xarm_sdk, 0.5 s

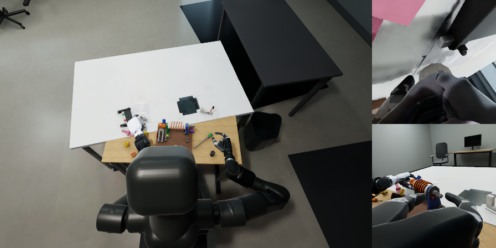R 407 -230 166, 62 78 8, 78 -61 -12, 28, tips -22 106 164, -24 154 181, -27 98 112, -46 102 113, -63 103 107. L 596 225 31, 71 -43 -56, 69 57 45, 61, tips 47 98 160, 49 179 162, 42 111 102, 62 113 95, 77 117 89. Camera -27 -37 1125, 47 -3 -88, -4 -100 2
right.set_servo_cartesian([406.7, -229.6, 166.1, -57.0, -82.1, -71.2])
right.set_gripper_position(329)
right.move_thumb(-22.3, 105.8, 163.9)
right.move_index(-24.1, 153.9, 181.1)
right.move_middle(-27.0, 97.6, 111.9)
right.move_ring(-46.4, 102.4, 113.5)
right.move_little(-63.5, 102.8, 107.1)
left.set_servo_cartesian([596.4, 225.0, 31.3, 141.4, 44.2, 100.1])
left.set_gripper_position(707)
left.move_thumb(47.5, 98.0, 159.6)
left.move_index(49.2, 178.9, 162.4)
left.move_middle(42.0, 110.9, 102.5)
left.move_ring(61.7, 112.8, 95.1)
left.move_little(77.4, 117.1, 89.0)

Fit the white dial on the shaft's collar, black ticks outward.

right.set_servo_cartesian([407.8, -232.2, 165.9, -56.8, -82.5, -71.6])
right.set_gripper_position(400)
right.move_thumb(-22.2, 106.4, 163.7)
right.move_index(-24.1, 153.8, 181.1)
left.set_servo_cartesian([599.6, 221.0, 39.0, 139.5, 44.4, 98.6])
left.set_gripper_position(773)
left.move_thumb(47.5, 98.1, 159.6)
left.move_index(49.2, 178.6, 162.4)
left.move_ring(61.6, 112.9, 95.0)
